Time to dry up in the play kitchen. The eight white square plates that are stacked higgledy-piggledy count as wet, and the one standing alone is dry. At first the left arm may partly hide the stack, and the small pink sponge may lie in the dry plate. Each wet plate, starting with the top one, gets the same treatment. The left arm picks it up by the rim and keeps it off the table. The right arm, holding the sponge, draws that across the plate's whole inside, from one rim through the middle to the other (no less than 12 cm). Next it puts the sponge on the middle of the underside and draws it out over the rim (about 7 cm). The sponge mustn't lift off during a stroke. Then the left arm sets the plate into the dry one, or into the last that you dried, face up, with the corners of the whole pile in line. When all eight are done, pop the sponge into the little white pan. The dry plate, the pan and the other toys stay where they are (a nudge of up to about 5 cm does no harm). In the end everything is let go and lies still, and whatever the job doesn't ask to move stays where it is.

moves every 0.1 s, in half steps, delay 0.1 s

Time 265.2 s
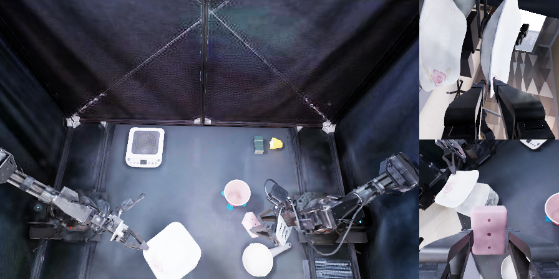C565 R530731287426567504455455423035 L451759274586527457529404499008

R503522492499498494490 L498510489503504502494
R502522494499498494490 L500510490504504501494
R500516497 L500504493
R497512498 L502504494
R496508499 L504502495
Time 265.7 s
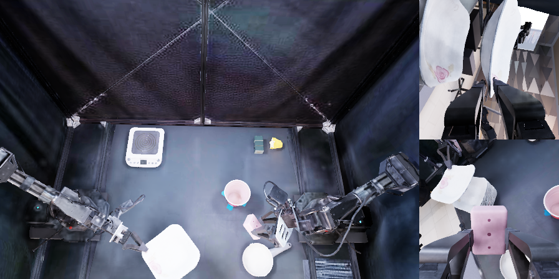C565 R532734286428570503454455423035 L450760273585528456530405499008

R496506499 L504502495
R496506499 L504502495
R496506499 L502500497
R496506499
R496504499
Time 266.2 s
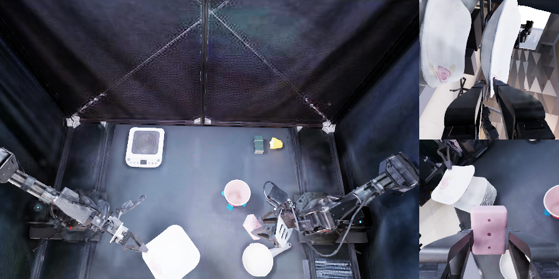C565 R532734286428570503454456423035 L450761273585528455530405497008

hold
hold
hold
hold
hold
